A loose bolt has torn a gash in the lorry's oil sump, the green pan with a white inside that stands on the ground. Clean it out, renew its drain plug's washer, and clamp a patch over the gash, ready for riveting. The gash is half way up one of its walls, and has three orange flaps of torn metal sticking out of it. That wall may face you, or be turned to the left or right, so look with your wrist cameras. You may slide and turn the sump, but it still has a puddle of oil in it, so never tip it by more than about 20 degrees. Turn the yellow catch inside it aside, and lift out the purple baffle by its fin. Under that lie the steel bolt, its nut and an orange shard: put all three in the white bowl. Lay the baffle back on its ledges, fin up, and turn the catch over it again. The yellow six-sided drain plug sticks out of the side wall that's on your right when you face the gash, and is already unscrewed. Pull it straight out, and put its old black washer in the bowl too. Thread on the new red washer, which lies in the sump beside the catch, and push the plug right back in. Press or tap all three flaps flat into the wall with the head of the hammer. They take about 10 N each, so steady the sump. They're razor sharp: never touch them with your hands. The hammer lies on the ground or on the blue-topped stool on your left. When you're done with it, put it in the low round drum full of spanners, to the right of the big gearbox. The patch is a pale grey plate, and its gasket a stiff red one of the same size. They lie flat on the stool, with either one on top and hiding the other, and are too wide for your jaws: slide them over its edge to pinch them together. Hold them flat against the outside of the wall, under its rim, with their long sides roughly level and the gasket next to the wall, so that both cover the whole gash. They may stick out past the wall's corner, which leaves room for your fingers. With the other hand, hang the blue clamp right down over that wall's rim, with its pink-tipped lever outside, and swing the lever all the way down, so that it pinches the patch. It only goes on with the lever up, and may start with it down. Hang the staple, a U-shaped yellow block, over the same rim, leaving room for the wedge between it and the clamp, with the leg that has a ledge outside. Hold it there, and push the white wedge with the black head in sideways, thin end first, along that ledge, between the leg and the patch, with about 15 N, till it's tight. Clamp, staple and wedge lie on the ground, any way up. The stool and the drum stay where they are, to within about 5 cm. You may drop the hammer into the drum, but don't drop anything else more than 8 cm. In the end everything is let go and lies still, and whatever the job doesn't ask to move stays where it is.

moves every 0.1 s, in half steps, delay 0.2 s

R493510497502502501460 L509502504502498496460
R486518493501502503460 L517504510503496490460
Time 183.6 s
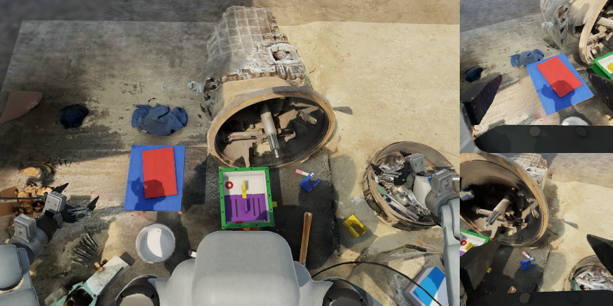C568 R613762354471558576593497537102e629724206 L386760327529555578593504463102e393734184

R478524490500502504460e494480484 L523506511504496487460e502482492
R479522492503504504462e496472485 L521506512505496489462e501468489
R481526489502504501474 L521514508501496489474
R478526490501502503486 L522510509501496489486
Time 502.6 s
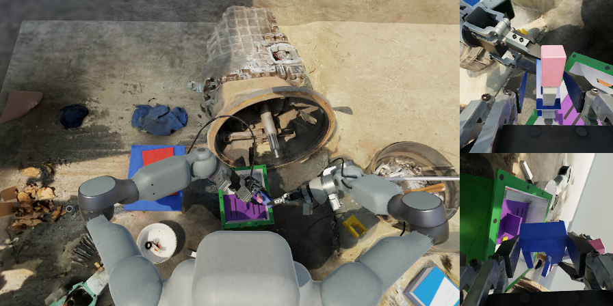C568 R530835334411542481466412467052e621733296 L529831336575561474439548437045e401749312

L509508495
L512508494
L509508495
L509506495498498499500
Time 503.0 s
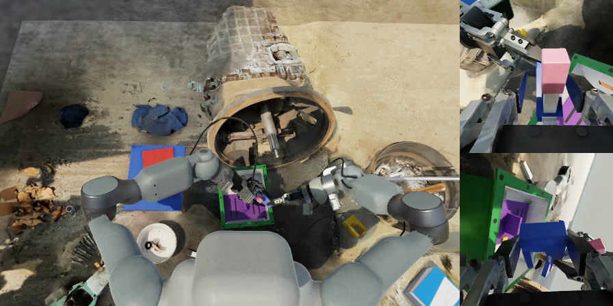C568 R530835334411542481466412467052e621733296 L530832335575561474439548437045e402750312

L509506495
L510506494
L511506496
L509506495
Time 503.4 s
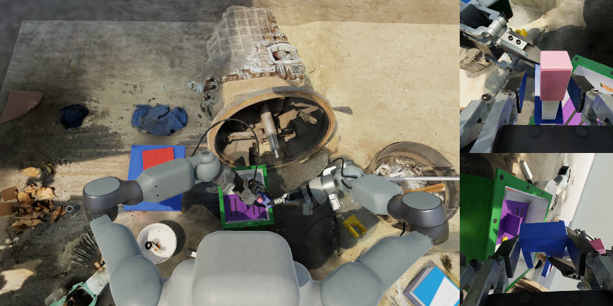C568 R530835334411542481466412467052e621733296 L532833334575560474440548436045e403751312

L509506495
L509506495
L509508495
L506506496e504512495
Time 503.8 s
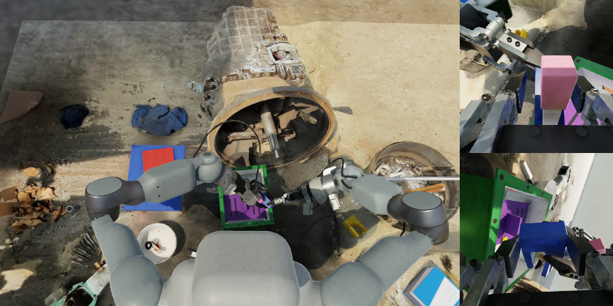C568 R530835334411542481466412467052e621733296 L533834334575560474440548436045e404752312

L505504498e503510495
L504500500
hold
hold
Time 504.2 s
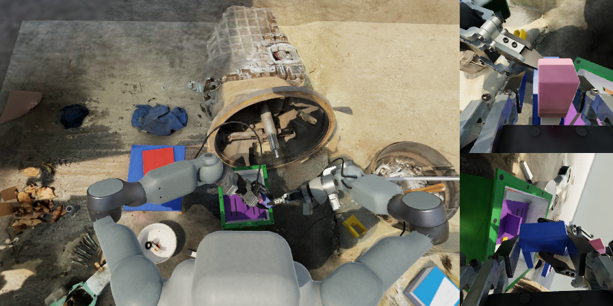C568 R530835334411542481466412467052e621733296 L534835333575560474440548436045e404753312

hold
L503498499500498500460
L502498501500498500460
L501498498500500500467
L502498501500500500475
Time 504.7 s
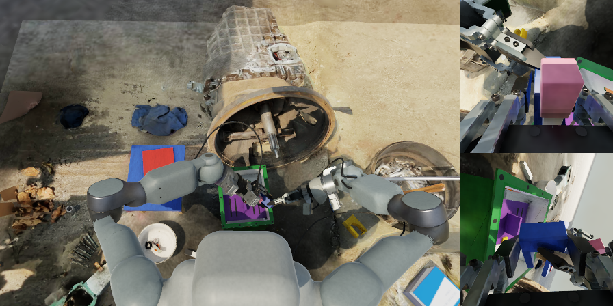C568 R530835334411542482466412467052e621733296 L534836333575561474440548436026e404753312

L502498501500500500475
L502498501500500500475
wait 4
R500500500500500500520
R500500500500500500520
R502500501500500500517
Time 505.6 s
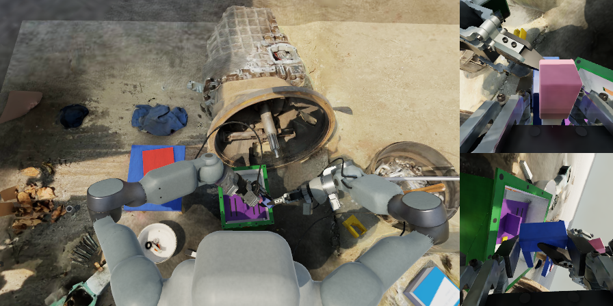C568 R530835334411541481466412467059e621733296 L534835333575561474440548436026e405753312

R504502502501500498505
hold
hold
hold
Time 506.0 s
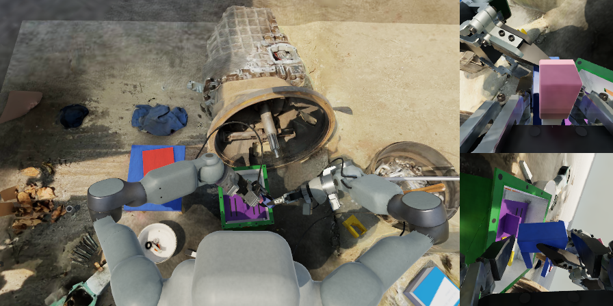C568 R530835334411542481466412467070e621733296 L534835333575561474440548436026e405753312

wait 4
R511494501
R521490503
R526488506
R528490507
R530490508
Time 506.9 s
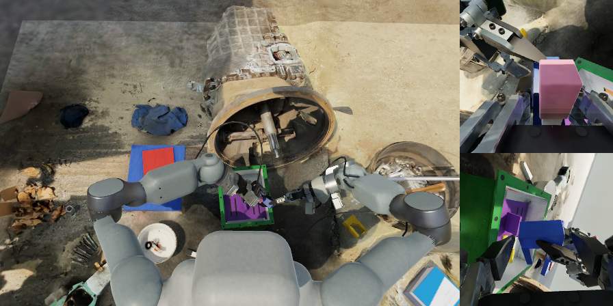C568 R533832335411542481466412467070e623731295 L534835333575561474440548436026e405753312

R530490508
R528490507
R513488504513502502500 L492502507495488491490
R501488498527504504500 L481504515491476482490
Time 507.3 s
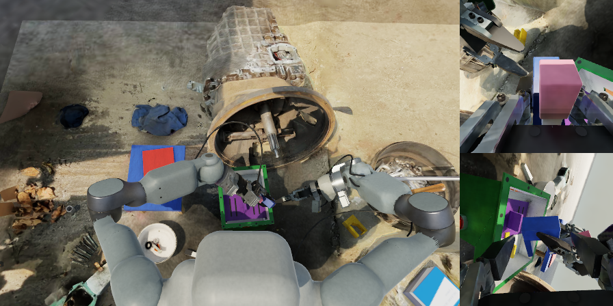C568 R538830336411542481466412467070e624730293 L534835333575561474440548436026e403754311

R492488494518502504500 L480512504492484489490
R479492488513500504500 L486510502494486490490
R471496491522502506500 L493500510494482484490
R473498487520502505500 L482512505493482488490
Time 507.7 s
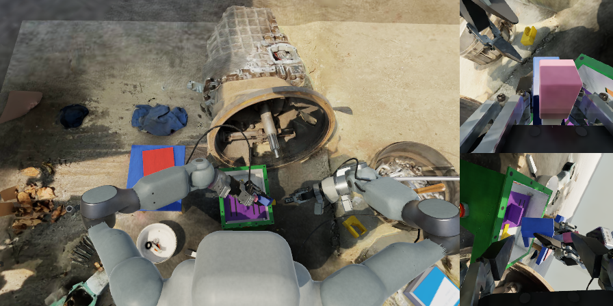C568 R538829336410543489466418455070e627728289 L532835337584551483454551427026e399756305

R485498490510500503500 L481512507489480486490
R493496497 L481506513489476481490
L483512507494484488490e487524463
L484512506493482488490e490528460
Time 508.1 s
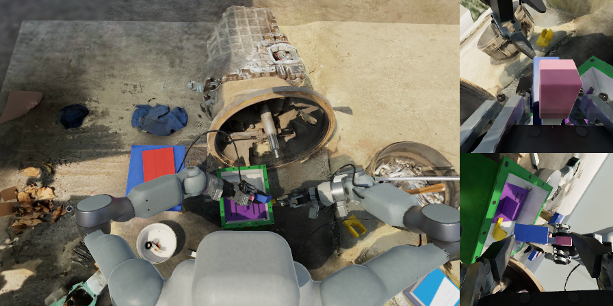C568 R534828334409541494468421448070e629728286 L528836340592540494473550418026e396760299

L484504515490476480490
L482514505492484489490
L485512504493482492490
L488500512493474483490
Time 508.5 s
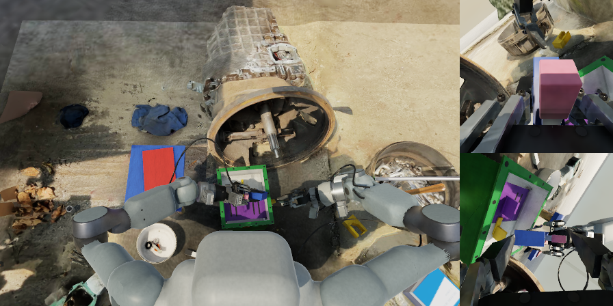C568 R534828334409541494468421448070e629728286 L524838341595531504488548413026e393764291

L484508501489472481490
L486512498488472483490
L490504497490470484490e496534438
L497500492490468484490e499536433
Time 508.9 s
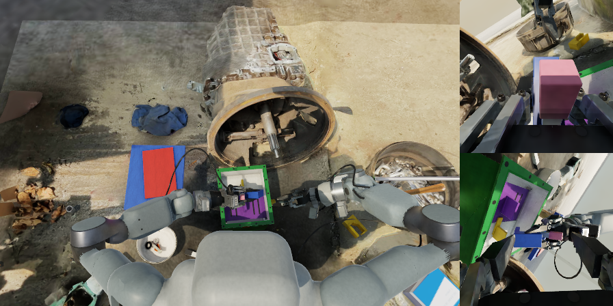C568 R534829334409541494468421447070e629728286 L521837345595519526516542411026e391769282

L507494481490472489490
L512492475492476494490
L517486475495480493490
L513492477495490496490
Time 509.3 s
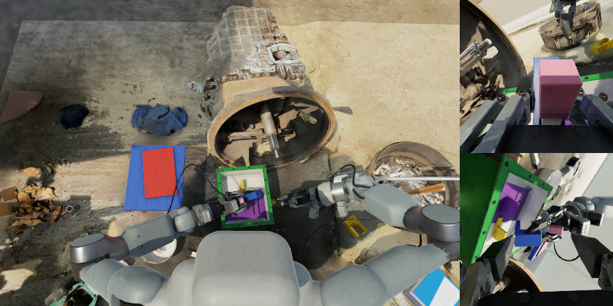C568 R534829334409541494468421447070e629728286 L521837344589515543535536414026e391773274

L513494482498496499490
L513492486499496502490
L513494482497496501490
L513492482498496499490
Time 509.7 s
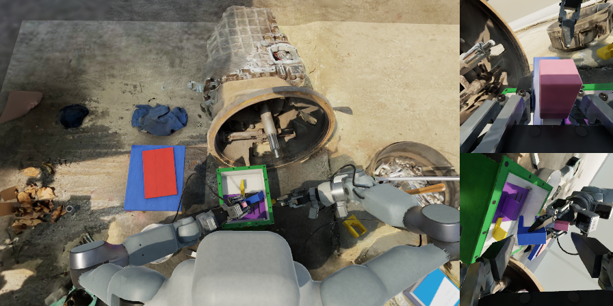C568 R534829334409541494468421447070e629728286 L523836342586515548541534416026e391774270

L512494484499496502490
L512494484
L512494484498498499490e502508483
L509498486497496501490e502508481
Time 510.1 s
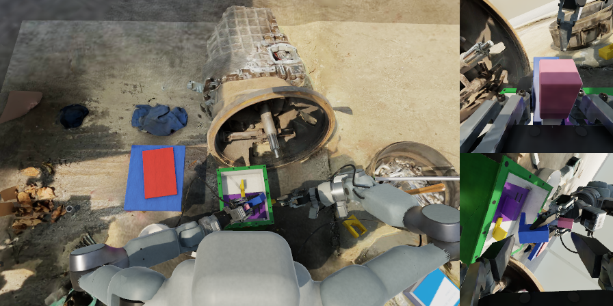C568 R534829334409541494468421447070e629728286 L525835340584517551544534417026e391775268

L511496486
L513490486500498500490
L511494487
L511494486498498499490
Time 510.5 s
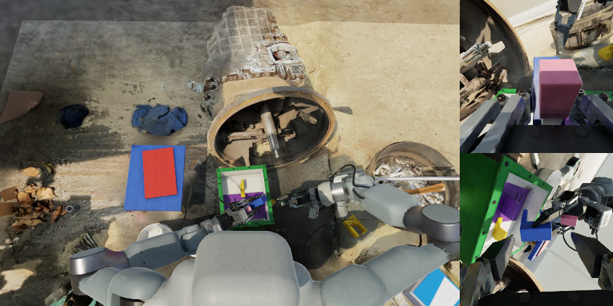C568 R534829334409541494468421447070e629728286 L525834339582518554546534418026e391775266

L511496487498496499490
L514494485
L514494485500498500490
L511494487499496502490
